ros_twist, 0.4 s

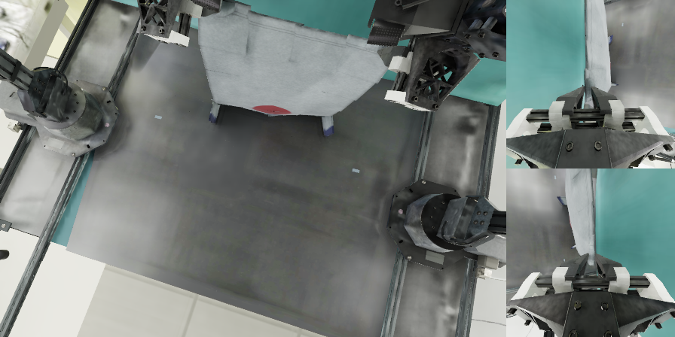R 126 -157 444, 39 38 -84, 91 -1 42, 12. L 126 80 444, 40 -39 -83, -90 -2 -43, 12. Camera -167 -59 804, 22 6 -97, 29 -96 1

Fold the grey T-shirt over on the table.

right_twist: {linear: {x: -0.088, y: -0.028, z: -0.050}, angular: {x: 0.00, y: 0.32, z: 0.01}}
right_gripper: {position: 0.000}
left_twist: {linear: {x: -0.090, y: -0.029, z: -0.050}, angular: {x: -0.01, y: 0.31, z: 0.00}}
left_gripper: {position: 0.000}
